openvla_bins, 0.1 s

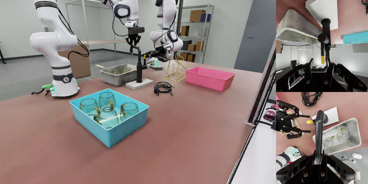R -40 -382 1199, 0 77 64, -89 29 -35, 27. L 58 -297 1162, -91 35 -21, 34 37 -86, 54. Camera 429, 1 -91 -40

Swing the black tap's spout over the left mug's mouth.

126 128 127 128 124 126 81 128 129 128 128 128 128 158
